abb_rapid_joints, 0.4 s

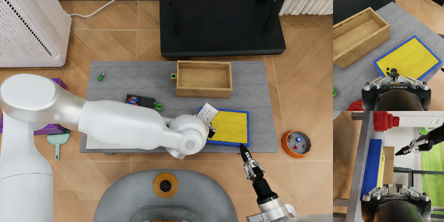R joints -18 16 -105 109 -10 -33 79, 317 -272 364, 94 33 -7, 5 7 100, 18. L joints -20 -77 77 -107 -128 19 -58, 405 -152 376, 38 -33 -86, -65 -76 0, 0. Camera 155 -4 1198, 34 0 -94, -1 -100 0
T_ROB_R: MoveAbsJ [-18.3,16.3,-105.5,109.0,-10.0,-32.8,79.0], vmax, fine, tool0;
T_ROB_R: g_MoveTo 18.1;
T_ROB_L: MoveAbsJ [-19.6,-77.2,77.1,-107.1,-127.8,19.3,-57.8], vmax, fine, tool0;
T_ROB_L: g_MoveTo 0.0;

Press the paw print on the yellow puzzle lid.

T_ROB_R: MoveAbsJ [-27.7,14.8,-97.6,106.5,-9.8,-36.5,80.7], vmax, fine, tool0;
T_ROB_R: g_MoveTo 17.1;
T_ROB_L: MoveAbsJ [-18.2,-76.8,75.9,-107.1,-127.2,20.3,-58.6], vmax, fine, tool0;
